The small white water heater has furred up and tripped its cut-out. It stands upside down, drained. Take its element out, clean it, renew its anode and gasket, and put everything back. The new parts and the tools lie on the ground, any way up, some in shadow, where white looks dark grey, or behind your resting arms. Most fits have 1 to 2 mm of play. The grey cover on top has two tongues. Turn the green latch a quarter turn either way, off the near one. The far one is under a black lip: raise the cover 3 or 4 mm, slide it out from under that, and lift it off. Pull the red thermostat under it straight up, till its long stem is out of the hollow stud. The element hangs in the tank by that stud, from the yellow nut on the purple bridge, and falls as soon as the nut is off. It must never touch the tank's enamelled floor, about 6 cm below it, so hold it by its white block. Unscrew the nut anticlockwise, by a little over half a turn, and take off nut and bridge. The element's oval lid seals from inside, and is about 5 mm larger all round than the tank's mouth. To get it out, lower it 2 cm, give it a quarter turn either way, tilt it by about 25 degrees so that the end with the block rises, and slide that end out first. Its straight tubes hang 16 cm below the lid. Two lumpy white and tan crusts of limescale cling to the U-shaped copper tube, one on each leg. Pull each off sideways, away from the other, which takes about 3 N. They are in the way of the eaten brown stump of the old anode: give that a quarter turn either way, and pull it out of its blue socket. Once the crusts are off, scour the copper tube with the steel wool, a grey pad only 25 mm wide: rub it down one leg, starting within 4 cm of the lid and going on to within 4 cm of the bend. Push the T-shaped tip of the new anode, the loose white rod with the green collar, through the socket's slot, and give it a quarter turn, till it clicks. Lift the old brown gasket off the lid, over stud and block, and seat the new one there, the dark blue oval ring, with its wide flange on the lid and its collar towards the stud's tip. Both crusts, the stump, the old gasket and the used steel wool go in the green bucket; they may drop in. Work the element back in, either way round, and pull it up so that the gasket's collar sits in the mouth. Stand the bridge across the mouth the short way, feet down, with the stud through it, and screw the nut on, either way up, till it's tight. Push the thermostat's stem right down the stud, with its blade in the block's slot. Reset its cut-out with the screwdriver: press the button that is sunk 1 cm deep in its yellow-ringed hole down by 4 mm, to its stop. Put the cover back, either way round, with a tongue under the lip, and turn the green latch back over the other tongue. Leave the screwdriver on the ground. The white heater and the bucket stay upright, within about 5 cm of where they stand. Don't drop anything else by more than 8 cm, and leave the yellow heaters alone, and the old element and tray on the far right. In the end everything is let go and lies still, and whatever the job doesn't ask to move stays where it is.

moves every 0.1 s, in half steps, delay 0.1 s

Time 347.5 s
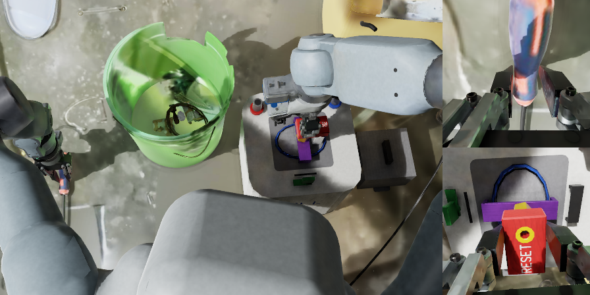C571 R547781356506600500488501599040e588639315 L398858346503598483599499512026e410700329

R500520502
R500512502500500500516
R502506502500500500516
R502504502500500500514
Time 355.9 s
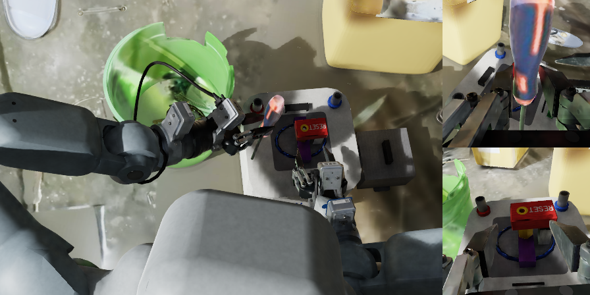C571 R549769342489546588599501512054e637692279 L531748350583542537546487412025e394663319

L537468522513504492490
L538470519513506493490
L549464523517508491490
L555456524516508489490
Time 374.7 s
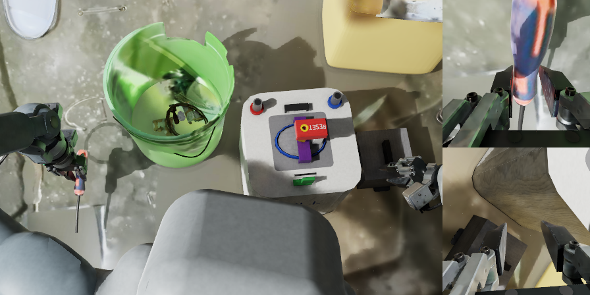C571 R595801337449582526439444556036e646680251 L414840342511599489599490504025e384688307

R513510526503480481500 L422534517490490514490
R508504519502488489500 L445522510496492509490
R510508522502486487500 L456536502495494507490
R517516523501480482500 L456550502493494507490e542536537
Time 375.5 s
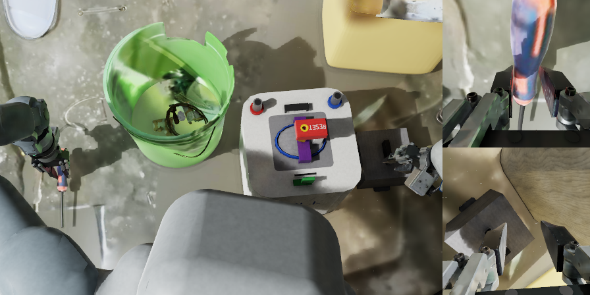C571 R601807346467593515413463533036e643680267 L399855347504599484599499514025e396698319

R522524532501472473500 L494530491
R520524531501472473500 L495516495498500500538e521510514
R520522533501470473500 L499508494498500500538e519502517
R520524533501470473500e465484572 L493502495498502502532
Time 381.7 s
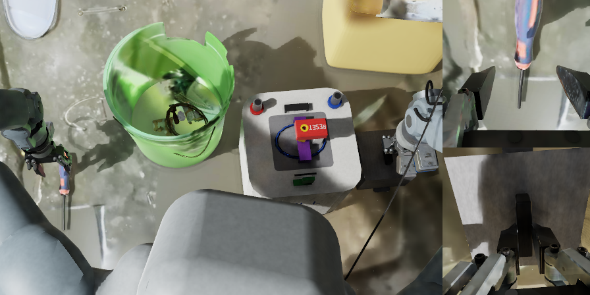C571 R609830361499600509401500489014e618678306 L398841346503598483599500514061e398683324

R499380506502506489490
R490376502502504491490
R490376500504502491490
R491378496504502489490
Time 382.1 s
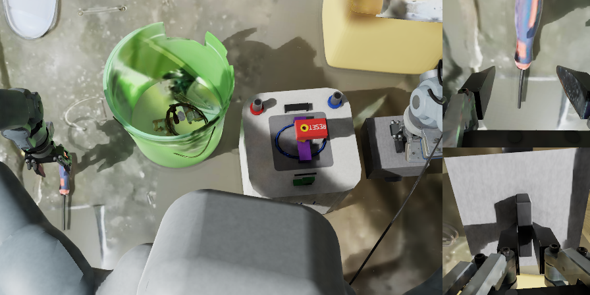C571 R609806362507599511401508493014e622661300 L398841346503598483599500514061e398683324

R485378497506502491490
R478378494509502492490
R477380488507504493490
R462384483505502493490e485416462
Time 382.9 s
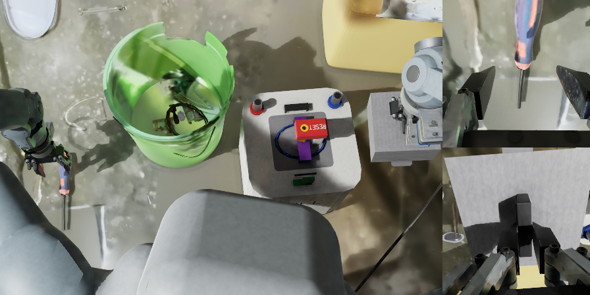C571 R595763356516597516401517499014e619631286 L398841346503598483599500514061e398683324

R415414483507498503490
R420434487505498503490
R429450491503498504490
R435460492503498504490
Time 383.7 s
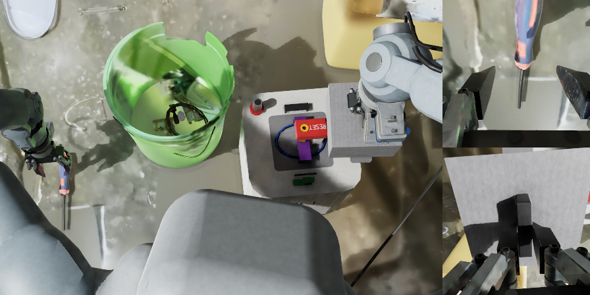C571 R568746352509598518401510498014e609619283 L398841346503598483599500514061e398683324

R452490505
R450498507497494505490
R439506510492492510490
R425508510490490512490
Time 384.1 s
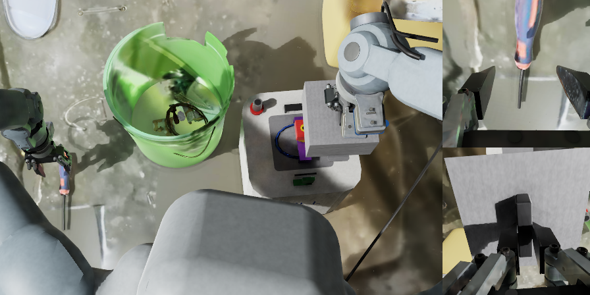C571 R557745352504599514400505493014e604619288 L398841346503598483599500514061e398683324

R453504511495494507490
R473528507497496505490e500528531
R478556504496496503490e506544542
R484548499
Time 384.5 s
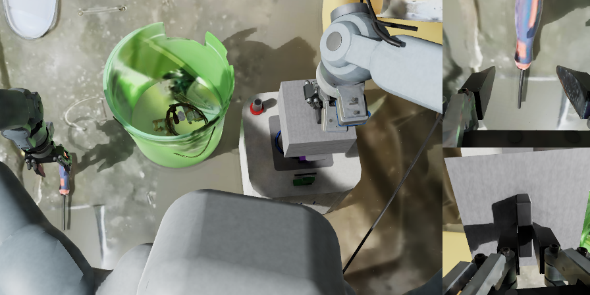C571 R549751354499599511401501490014e602623295 L398841346503598483599500514061e398683324

R492546500
R497548505
R499554496
R501532496
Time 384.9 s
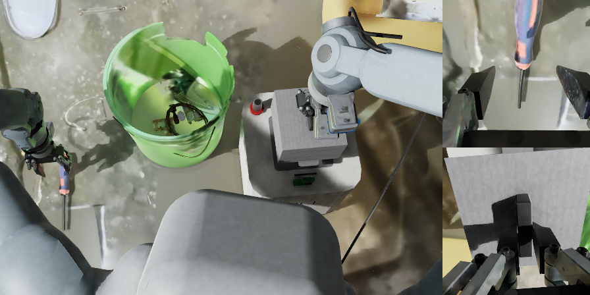C571 R548761354499599510401500489014e602629300 L398841346503598483599500514061e398683324

R502524500
R501524504
R500528500
R500520500
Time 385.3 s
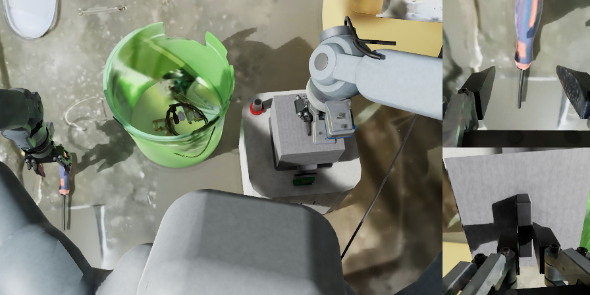C571 R548766354499599510401500489014e602632303 L398841346503598483599500514061e398683324

R502514500
R502514502
R500514502
R500510500
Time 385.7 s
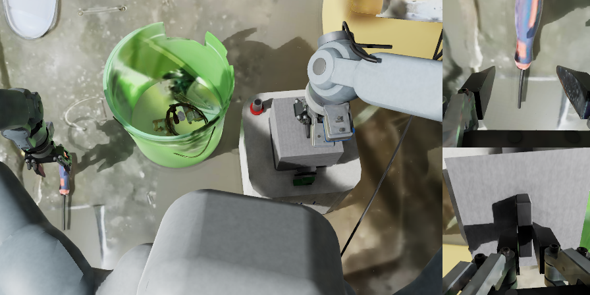C571 R548769354499599510401500489014e602633304 L398841346503598483599500514061e398683324

R502504498
R503502495
R502502491
R500502492
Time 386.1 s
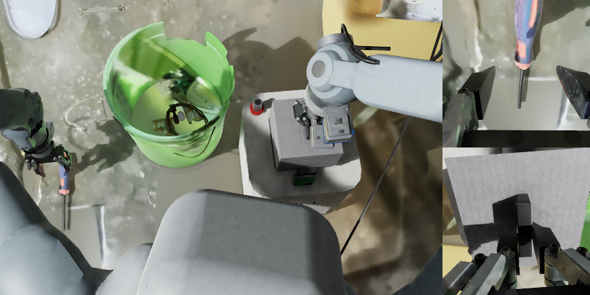C571 R548769353499599510401500489014e602634305 L398841346503598483599500514061e398683324

R501502494
hold
hold
hold
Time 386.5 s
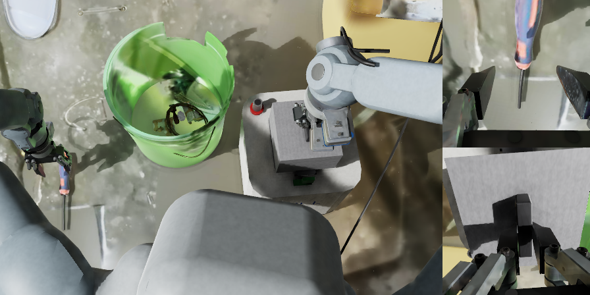C571 R548770353499599510401500489014e602634305 L398841346503598483599500514061e398683324

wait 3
R502502500
R502506500
R500510500
R500512498
R498512500
R498510502
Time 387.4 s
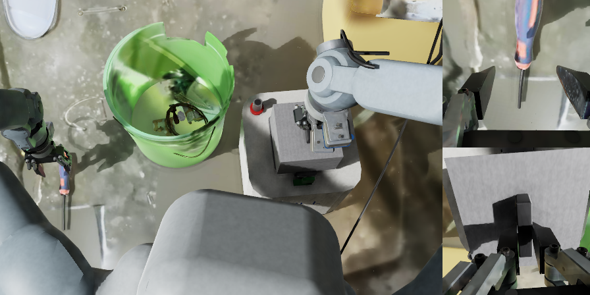C571 R548772352499599510401500489014e602635305 L398841346503598483599500514061e398683324

R499510504
R499508504
R498506509
R496502513
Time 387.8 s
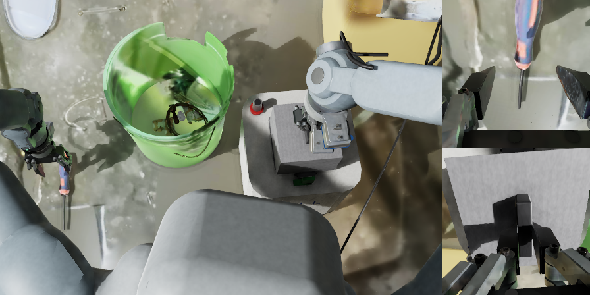C571 R549773353499599510401500490014e602636306 L398841346503598483599500514061e398683324

R497500517
R495500517
R494500513
R496500509
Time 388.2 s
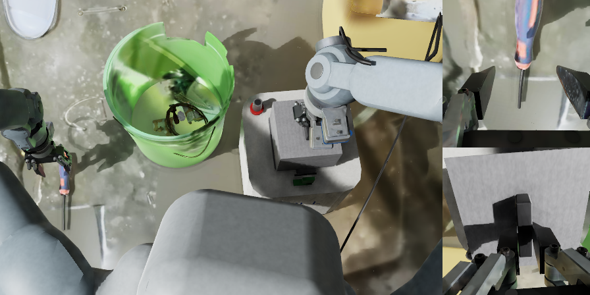C571 R548773355499599510401500489014e601637307 L398841346503598483599500514061e398683324

R497500505
R497500505
R496502503
R496504501
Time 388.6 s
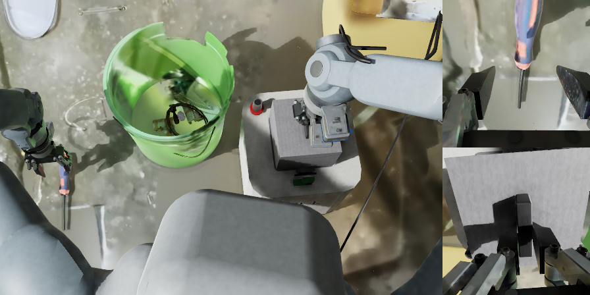C571 R548773356499599510401500490014e601637307 L398841346503598483599500514061e398683324

R496504501
R498504500
R498504500
R496504501
R496504501
R496504501
R496504501
R496504501
R496504501
R496504501
R496504501
R496504501
R496504501
R496504501
R496504501
R496504501500500502522
R498504500500500502522
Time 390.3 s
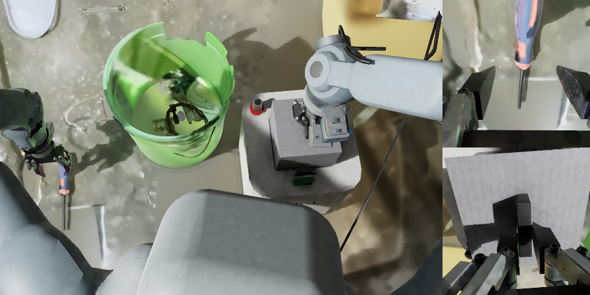C571 R548774356499599510401500489015e601637308 L398841346503598483599500514061e398683324

R498502500500500500519
R500500500500500500506
hold
hold
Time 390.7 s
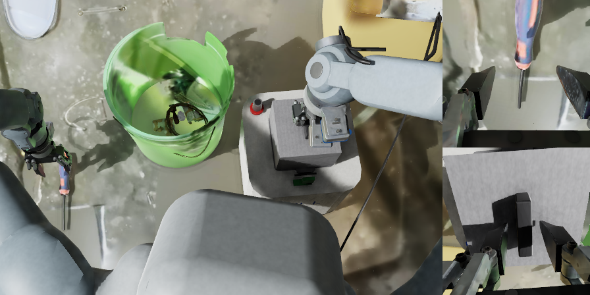C571 R548774356499599511401500489034e601637307 L398841346503598483599500514061e398683324

hold
R499476494500496500488
R498450490500494500488
R500456488500480498491
R501478484501466496500
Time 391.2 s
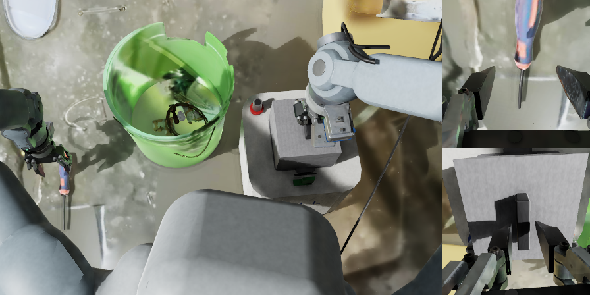C571 R548768355499599511402501482023e602634305 L398841346503598483599500514061e398683324

R501496475499462496500
R498498470499462496500
R499498472499464496500
R498498470500462498500
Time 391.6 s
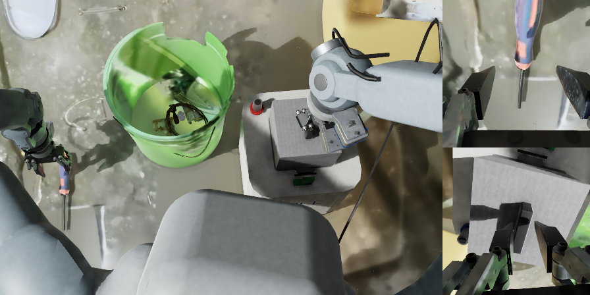C571 R549767350500599511410504456023e604633302 L398841346503598483599500514061e398683324

R501498471500462498500e490476490
R500498469499464496500e478466490
R505498473500462492500
R505500471499462494500
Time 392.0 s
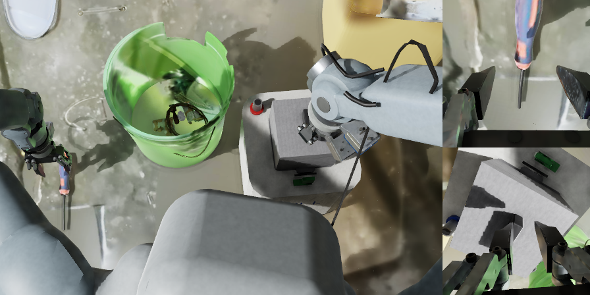C571 R550767345499599511426507433023e603629300 L398841346503598483599500514061e398683324

R502500469499462496500e484474491
R501498471499464496500e471464489
R507498470499462494500
R507500470499462496500
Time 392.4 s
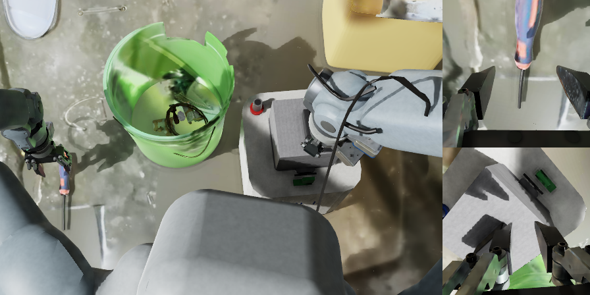C571 R550767340499599511448509415023e600625298 L398841346503598483599500514061e398683324

R505500471499464496500e464462491
R503500471499464496500e448454492
R509498474500462492500
R509498472501462494500
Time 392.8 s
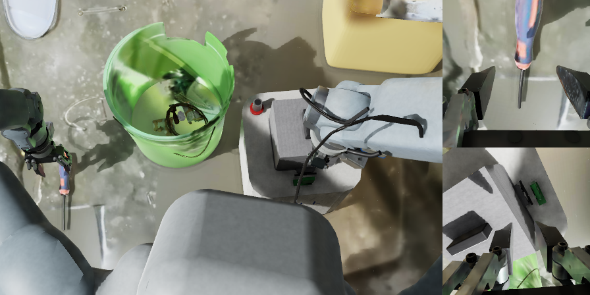C571 R551767335499599511473510404023e596620297 L398841346503598483599500514061e398683324

R505500473501466496500
R503500475499472496500e482482493
R502500479499476496500e483486495
R503498483499478496500
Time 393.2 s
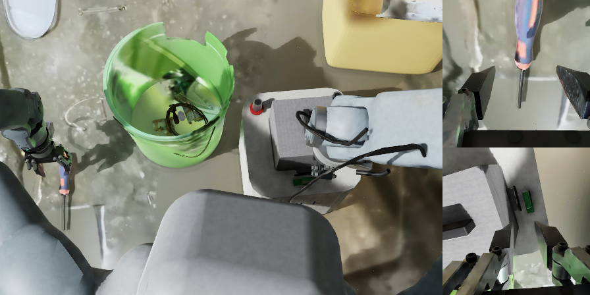C571 R551767331499599511495511401023e593617295 L398841346503598483599500514061e398683324

R503500483499478496500
R503500483499478496500
R503500485500484498500e509502496
R503500493500492498500e514504497
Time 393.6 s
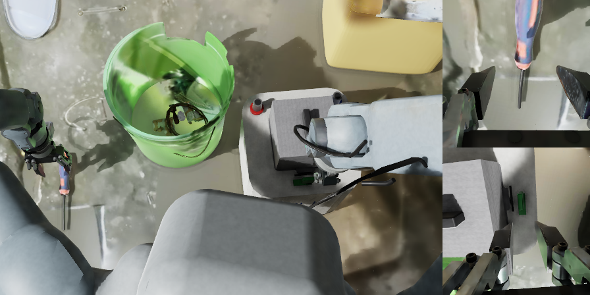C571 R552767328499599511510511401023e592615294 L398841346503598483599500514061e398683324

hold
hold
hold
hold
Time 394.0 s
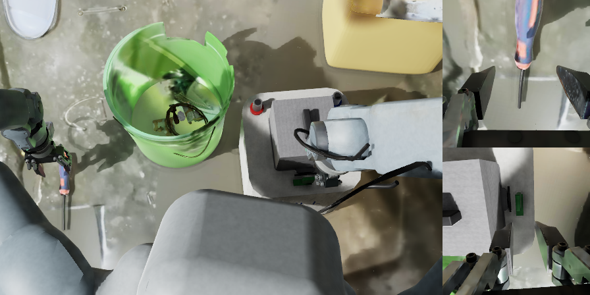C571 R552767327500599511511511401023e593617295 L398841346503598483599500514061e398683324

R501530504
R501560508
R503554504
R503552504e509548539
R500556510e512554541
